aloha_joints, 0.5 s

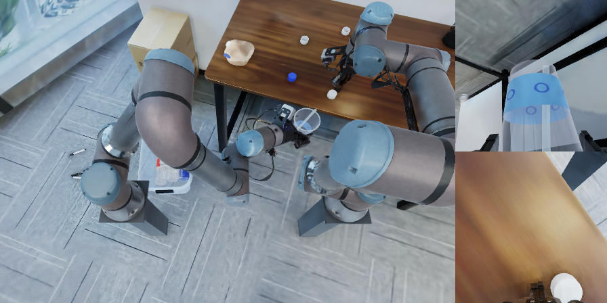R joints 74 -107 124 -107 -90 -52, 375 -379 20, 0 0 -100, -60 80 0, 0. L joints 0 -54 118 -211 -60 -11, 261 -260 -60, 49 -73 -47, 85 51 10, 82. Camera -265 17 834, 42 1 -91, 0 -100 -1
[-0.008, -0.936, 2.067, -3.686, -1.047, -0.199, 0.93, 1.290, -1.860, 2.159, -1.861, -1.578, -0.911, 0.00]

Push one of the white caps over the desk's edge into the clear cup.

[-0.008, -0.936, 2.067, -3.686, -1.047, -0.199, 0.93, 1.375, -1.930, 2.204, -1.833, -1.575, -0.824, 0.00]
